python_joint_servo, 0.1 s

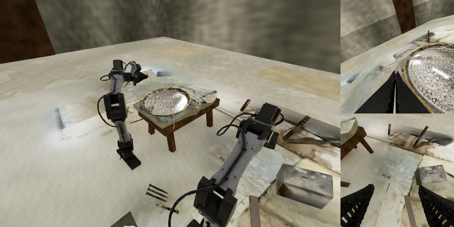R joints 6 76 95 -61 -8 -9, 343 -250 360, 72 22 -66, 30 -95 2, 94. L joints 58 77 87 -39 74 50, 294 476 425, 94 -31 -14, -34 -87 -36, 3. Camera -287 -409 847, 55 62 -56, 74 -67 0
right.servo_j([0.099, 1.322, 1.657, -1.059, -0.141, -0.158])
right.gripper.move(0.094)
left.servo_j([1.014, 1.344, 1.511, -0.674, 1.295, 0.870])
left.gripper.move(0.003)

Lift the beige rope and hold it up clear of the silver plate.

right.servo_j([0.160, 1.316, 1.637, -0.923, -0.181, -0.119])
left.servo_j([0.989, 1.305, 1.589, -0.719, 1.263, 0.825])
left.gripper.move(0.000)
